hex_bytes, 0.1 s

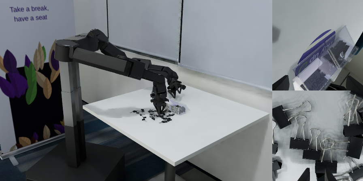R 152 771 1695, 4 100 1, 90 -4 43, 15. L 293 744 1950, 13 56 -82, 50 -75 -44, 60. Camera 802, 0 34 94, 100 0 0

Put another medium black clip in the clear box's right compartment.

7E58087B08057F07F7A42800800800800800800651
